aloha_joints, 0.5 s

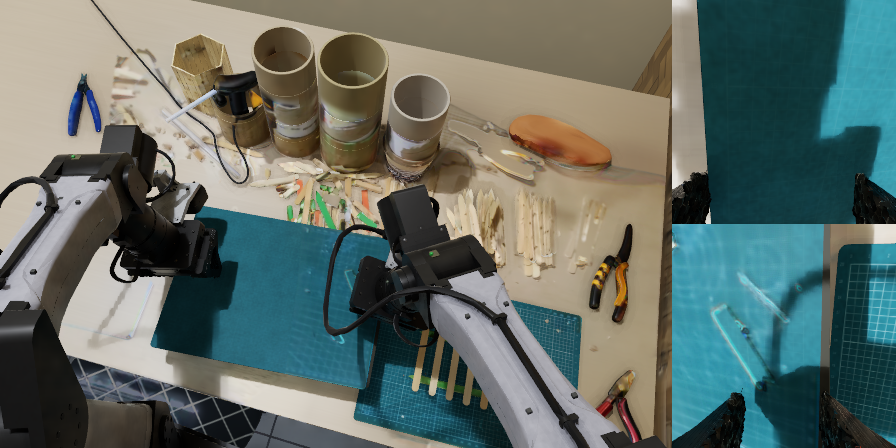R joints 37 102 72 -48 -15 33, 269 26 71, 1 34 -94, 8 -94 -33, 41. L joints 21 87 56 -62 15 8, 235 275 68, 5 -25 -97, 22 -94 26, 70. Camera 60 2 802, 38 13 -91, 33 -94 0
[0.369, 1.511, 0.983, -1.079, 0.258, 0.135, 0.74, 0.638, 1.781, 1.262, -0.831, -0.268, 0.582, 0.43]

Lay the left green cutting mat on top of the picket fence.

[0.088, 1.435, 0.898, -0.938, 0.380, -0.174, 0.74, 0.479, 1.656, 1.102, -0.847, -0.426, 0.362, 0.43]
